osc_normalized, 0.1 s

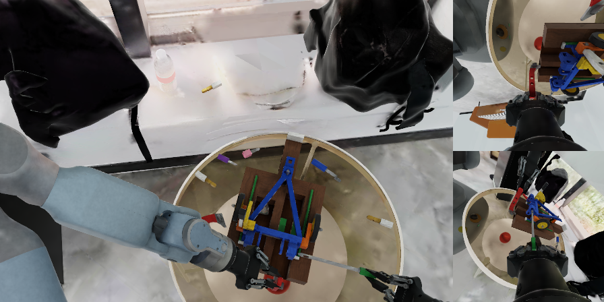R 400 -221 172, 30 74 -61, 84 11 54, 13. L 301 -35 194, 8 -70 -71, 99 13 -1, 19. Camera 129 17 1232, 37 15 -92, 39 -92 0

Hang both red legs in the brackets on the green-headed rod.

[-0.001, 0.009, 0.001, 0.000, 0.000, 0.000, 1.00, 0.000, 0.000, 0.000, 0.000, 0.000, 0.000, 1.00]
